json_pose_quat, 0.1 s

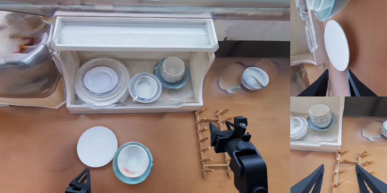R 440 -228 177, 82 5 -57, 7 -100 0, 57. L 305 242 64, 84 -16 -52, -51 10 -85, 33. Camera 306 69 782, 38 -7 -92, -5 -100 5
{"right": {"position": [0.440, -0.228, 0.177], "rotation": [0.014, -0.886, -0.031, -0.462], "gripper": 0.057}, "left": {"position": [0.305, 0.242, 0.064], "rotation": [0.310, -0.555, 0.673, -0.377], "gripper": 0.033}}

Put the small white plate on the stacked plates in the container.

{"right": {"gripper": 0.058}, "left": {"position": [0.304, 0.242, 0.061], "rotation": [0.306, -0.556, 0.677, -0.372], "gripper": 0.034}}
